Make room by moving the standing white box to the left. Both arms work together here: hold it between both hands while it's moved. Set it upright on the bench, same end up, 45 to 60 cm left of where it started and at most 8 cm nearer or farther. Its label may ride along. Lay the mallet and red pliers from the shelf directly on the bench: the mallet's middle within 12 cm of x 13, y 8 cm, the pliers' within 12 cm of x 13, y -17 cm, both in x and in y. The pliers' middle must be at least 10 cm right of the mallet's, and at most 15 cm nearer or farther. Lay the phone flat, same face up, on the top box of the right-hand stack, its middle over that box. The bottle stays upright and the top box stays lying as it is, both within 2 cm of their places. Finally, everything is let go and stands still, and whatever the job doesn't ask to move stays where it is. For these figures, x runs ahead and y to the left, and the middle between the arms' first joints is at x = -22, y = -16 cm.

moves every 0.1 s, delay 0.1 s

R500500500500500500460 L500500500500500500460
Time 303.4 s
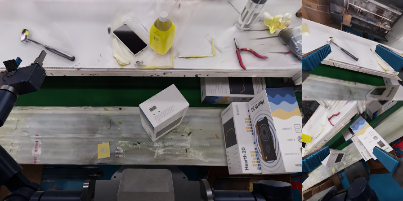C569 R619654276498580559580537453091e655640197 L398656349500536593596473511092e342665282

R500501499500500500460 L501497500501500500460
R500501499500500500460 L501497500501500500460
R500500499500500500460 L500498500500500500460
R500500499500500500460 L500498500500500500460
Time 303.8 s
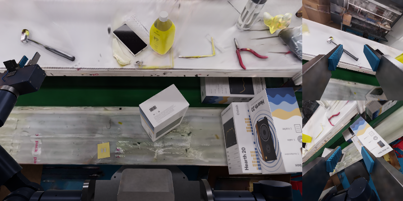C569 R619654276498580559580537453033e655639197 L398656349500536593596473511034e342665282

R500501499500499500476 L501498500500500500476
hold
hold
hold
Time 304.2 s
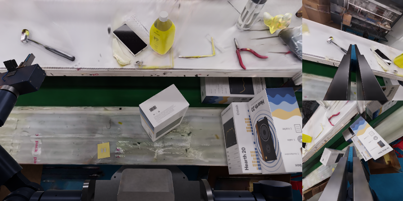C569 R619655276498580559580537453000e655639197 L398656349500536593596473511000e342665282

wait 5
R498501503499501501500e499498502
R493504511498502504500e500496507
R488509521497503508500e503494514
R482514531496505513500e504493520
R476520539494507517500e505492526
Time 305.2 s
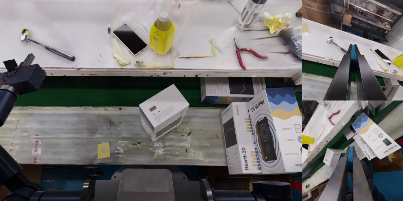C569 R615657283493582557574543449000e656638202 L398656349500536593596473511000e342665282

R471526543492509519500e506492532
R468533545489511522500e507494537
R465539544487513525500e508497539
R463543542485515526500e508500540
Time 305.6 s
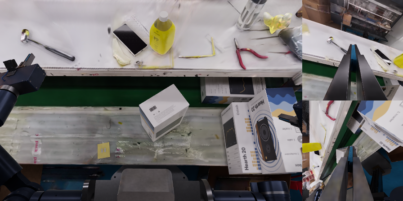C569 R602669301474584549549555432000e659635216 L398656349500536593596473511000e342665282

R463548539483517527500e508504542
R463551535481519527500e508508541
R465551529480520527500e508511539
R468549524480521526500e507514534
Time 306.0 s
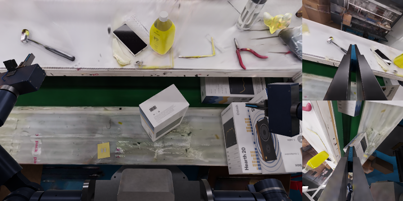C569 R585689318452579538505545411000e662637233 L398656349500536593596473511000e342665282

R471550519478522525500e507517533
R476545515479521523500e506518529
R481541510480520521500e505517524
R484538507480519518500e505517520
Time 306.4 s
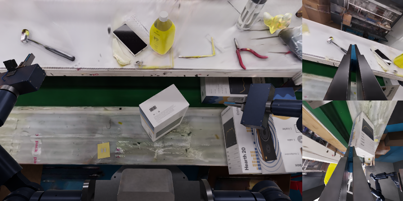C569 R574709325436569533464510407000e665644246 L398656349500536593596473511000e342665282

R488532505483517515500e504516517
R492525503487513512500e503513511
R495519502490510509500e502510508
R498511501494506505500e501505504
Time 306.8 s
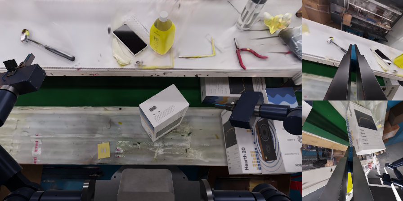C569 R569722328429562533445480419000e666650252 L398656349500536593596473511000e342665282

R499504500498502501500e500502502
hold
hold
hold
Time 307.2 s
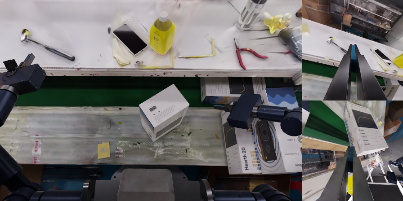C569 R569724327429562533442475422000e666651254 L398656349500536593596473511000e342665282

hold
R494501508500500501500e497501510
R476506528502501505500e488504535
R455512546503502509500e477511560
R441518551502504511500e469521571
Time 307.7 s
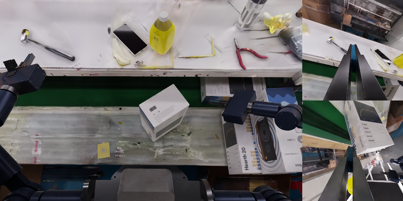C569 R561725336426557536442474423000e663653263 L398656349500536593596473511000e342665282

R442521543501505511500e468528563
R459516526501503508500e477524540
R482507507e490510516
R496502500
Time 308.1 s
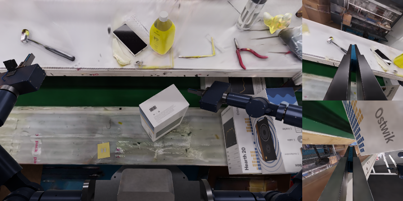C569 R542732351421547541442468425000e653662284 L398656349500536593596473511000e342665282

hold
hold
hold
L506507502499502499500e500504502
L525525508495505495500e504510507
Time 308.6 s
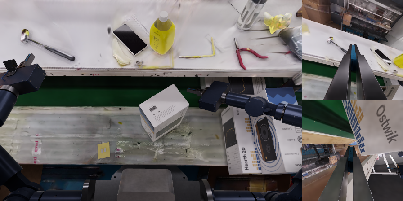C569 R542732351421546541442468425000e652662285 L398656349500537593596472510000e342666283

L549548511489509489500e509518515
L571570508483513483500e513529520
L584586497477514478500e516538521
L595597481471514474500e519546521
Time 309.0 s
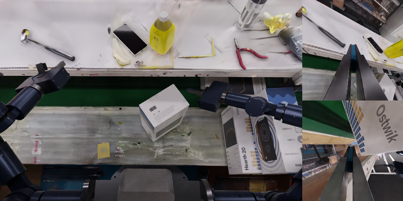C569 R542732351421546541442468425000e652662285 L422679352522551583589454504000e346675289

L598596462466512471500e521552518
L595587446462509470500e522556513
L584570437461506472500e522555506
L572553435462503475500e520552500
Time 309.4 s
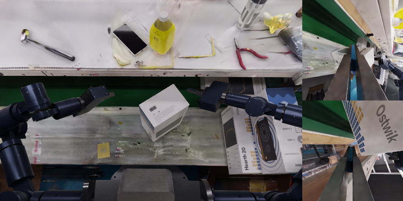C569 R542732351421546541442468425000e652662285 L463716334560566545563426525000e355696295

L558536441466501479500e517544496
L542522453474501484500e512534494
L524510471484500491500e507520496
L508503489494500497500e503508498
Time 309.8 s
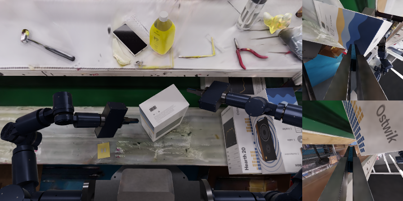C569 R542732351421546541442468425000e652662285 L485731312579560515543430557000e361713295

L501501498
hold
hold
hold
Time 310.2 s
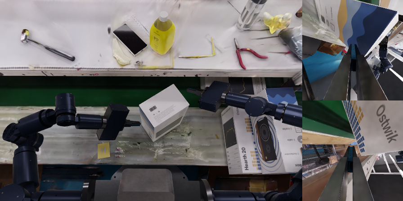C569 R542732351421546541442468425000e652662285 L486731310579559513542431559000e362714294

R496500497 L504500502
R493500495 L508500505
R495500497 L505500503
R496500497 L504500503
R494500496 L506500504
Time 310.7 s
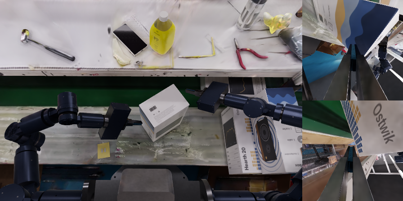C569 R540732350421546541442468425000e651661285 L488731311580559512542431559000e364714295

R494499497 L506499503
R494500496 L505499503
R495500496 L505500503
R495500497 L505500503
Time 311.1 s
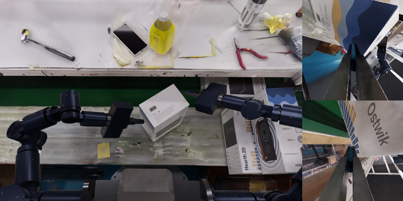C569 R538732348421546541442468425000e649659286 L490731312580559512542431559000e366714296

R496500498 L504500502
R497500498 L504500502
R497500497 L504500503
R496499498 L503500503
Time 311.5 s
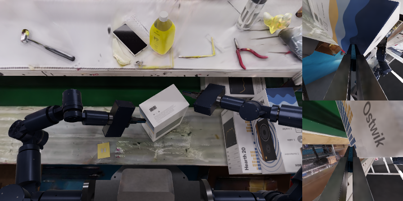C569 R536732347421546541442468425000e648658287 L492731313580559512542431559000e368714297

R497499498 L503500502
R497499498 L502500501
R497500498 L502499501
R498499499 L502499501
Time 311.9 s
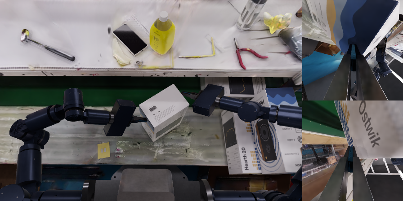C569 R535732347421546541442468425000e647657288 L493731314580559512542431559000e369714298

R498499499 L502499501
R498499499 L502499501
hold
R498498498 L501498501
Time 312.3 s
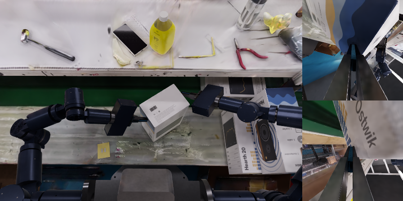C569 R534731346421546541442468425000e646657288 L494731315580559512542431559000e370713298

R497497498 L502497501
R498496499 L502496501
R499496499 L502496501
R499498499 L501497501
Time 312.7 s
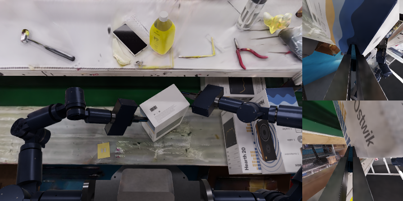C569 R534731346422546542442469425000e645655288 L494731315579560512543432560000e370712299

L500498501
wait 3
R498498499 L502497502
R496496498 L504496502
R497490498 L503490502
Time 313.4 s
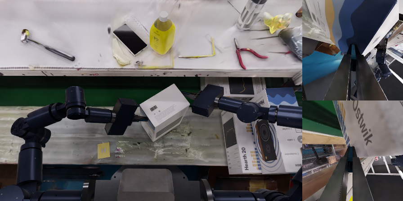C569 R534730346422546542441469425000e645654288 L495730315579560512543432560000e371712299

R499486499 L501485501
R494491497 L495489500
R488497495 L489496500
R486499494499498500500 L487499500
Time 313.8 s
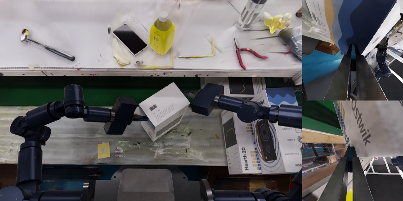C569 R532726346422546542441469425000e643651287 L494726314579560511543432560000e370710300

R486499494 L487499500
R486500495 L486498500
R486500495500499501500 L486498500
R489500495 L490499500
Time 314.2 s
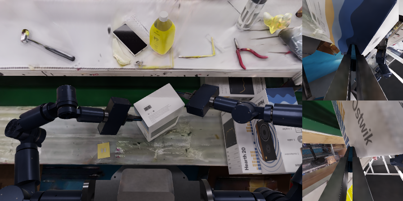C569 R527726344421546541442468425000e639649289 L487726314579560511543432560000e365711297

R490499495 L490499501
R488499495500499501500 L488498500
R486498495 L487497500
R487498495499499501500 L487498500
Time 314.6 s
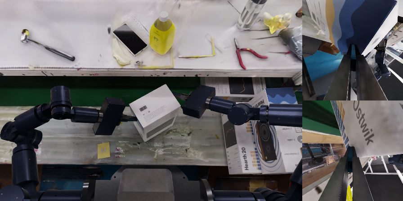C569 R522726343421545540443468424000e636649291 L482726314579560511543432560000e361712295

R486498494 L487498500
R486499494500498500500 L486497501
R490499496 L490498501
R489498496 L490498500
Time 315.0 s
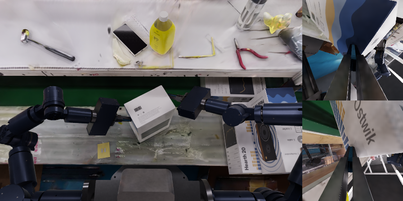C569 R517726341420545539445468423000e631648293 L476726313579560511543432560000e356712292

R487497495500499501500 L488497500
R487498495 L487497500
R487498495 L487497500
R486498495499499501500 L487497500500499500500
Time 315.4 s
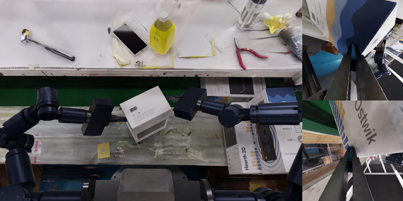C569 R513725340419545538445467423000e628648295 L471725313579560511543432559000e352713289

R486498495 L487497501
R490498496 L490497501
R490498496500498501500 L490498501
R487498495 L488497501
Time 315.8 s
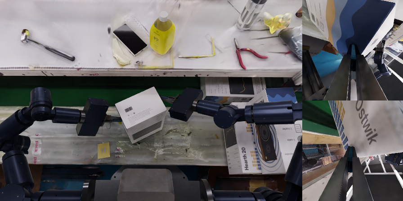C569 R508725338418544537446467422000e623647296 L466724313579561512543432559000e348713286

R486497495e483492501 L486497500
R486497495e482491501 L487497500
R487497495501498500500 L487497501
R487498495 L487497501
